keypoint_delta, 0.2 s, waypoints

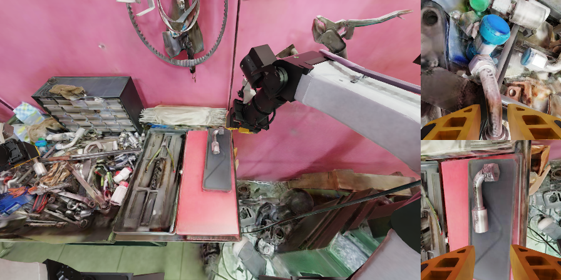R 76 375 334, -33 91 26, 94 34 0, 29. L -585 454 282, -9 86 50, 87 -18 47, 22. Camera 557, 0 79 61, 100 1 0

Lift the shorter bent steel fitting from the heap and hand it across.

R500500500496499500504502500 L498508502504499499504501499
